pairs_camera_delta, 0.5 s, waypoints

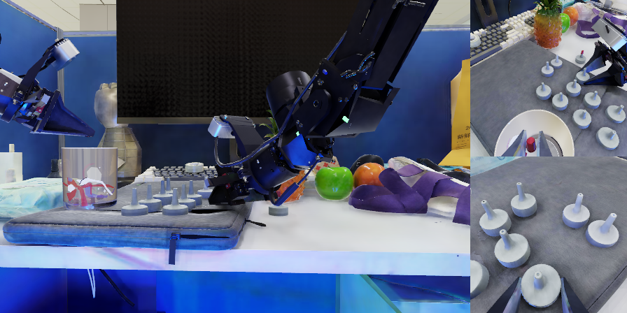R -20 66 524, -63 47 62, 69 -2 72, 33. L -222 -38 505, 73 40 55, 60 0 -80, 11. Camera 116, 0 -100 -3

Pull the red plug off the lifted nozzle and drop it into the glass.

R: position x=+10 y=-20 z=-11 rotation rx=-0.2 ry=+0.7 rz=-0.4 grip=+12 | L: position x=+2 y=-18 z=-11 rotation rx=+0.1 ry=+0.3 rz=-0.1 grip=+11
